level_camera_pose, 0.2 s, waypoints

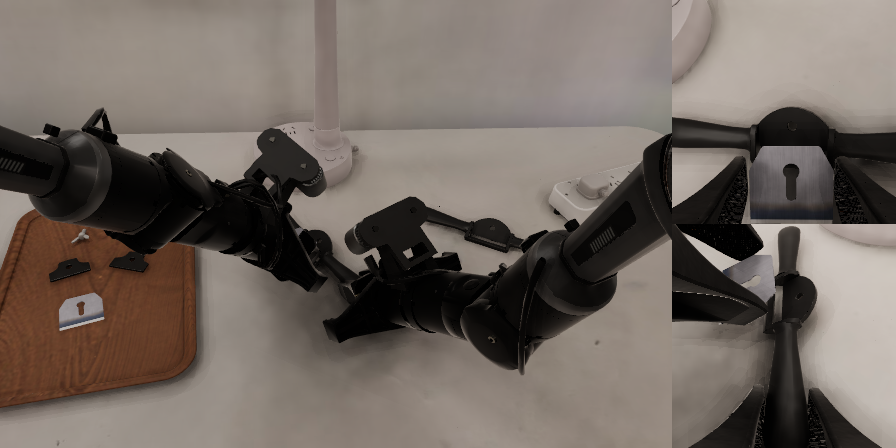R 25 457 443, -51 54 67, 80 0 60, 22. L -46 431 486, 39 71 59, 69 20 -70, 44. Camera 468, 0 64 77, 100 0 0
R506614361449554567580500560022 L489608371539571559569520430044

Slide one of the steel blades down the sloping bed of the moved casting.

R506614361449554567580501560018 L491608375542569559568519430040
